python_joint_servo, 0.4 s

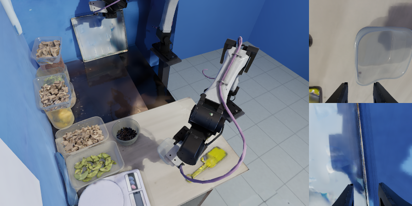R joints -9 80 69 -42 53 -29, 308 -432 277, 23 -84 -49, -11 -52 85, 23. L joints 26 121 99 -71 13 10, 372 384 100, 5 -22 -97, 26 -94 23, 23. Camera 676 609 736, -40 -55 -74, -84 54 5
right.servo_j([-0.148, 1.400, 1.202, -0.738, 0.917, -0.500])
right.gripper.move(0.023)
left.servo_j([0.445, 2.119, 1.729, -1.236, 0.227, 0.183])
left.gripper.move(0.023)

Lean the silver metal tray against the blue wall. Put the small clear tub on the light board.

right.servo_j([-0.142, 1.410, 1.238, -0.828, 0.954, -0.522])
right.gripper.move(0.024)
left.gripper.move(0.024)
